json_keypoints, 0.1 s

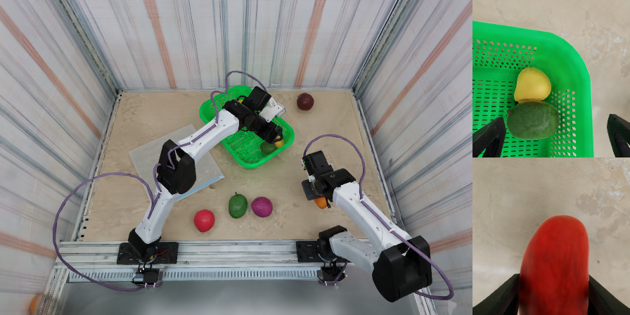R 204 -282 86, 35 -17 -92, 21 -94 25, 45. L 398 -136 149, 19 -59 -78, -76 -60 27, 78. Camera -165 3 956, 49 0 -87, -1 -100 0
{"right": {"points": [161.3, -261.8, 196.5, 196.7, -251.2, 77.7, 210.6, -312.8, 94.3]}, "left": {"points": [374.7, -64.5, 242.5, 360.5, -164.8, 161.6, 434.8, -106.4, 135.6]}}

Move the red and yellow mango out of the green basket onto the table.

{"right": {"points": [157.6, -266.2, 193.3, 195.9, -262.9, 75.7, 206.8, -319.6, 93.1]}, "left": {"points": [390.8, -71.3, 246.1, 376.1, -176.2, 171.6, 452.9, -122.5, 144.6]}}
